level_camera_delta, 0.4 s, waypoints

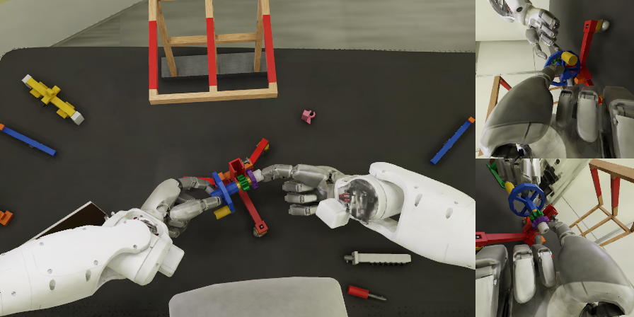R 55 889 264, -100 1 7, -1 -100 0, 29, tips -50 -71 197, -46 -107 197, -28 -73 100, -8 -77 94, 10 -85 84. L -41 889 224, 88 45 14, -45 71 55, 15, tips -45 82 190, -47 108 191, -28 77 99, -7 79 94, 11 85 83. Camera 1015, 0 95 32, 100 0 0

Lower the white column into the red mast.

R507501501500501500503i500501500m500500500 L500500500500500500485t500500500i500500500r500500500
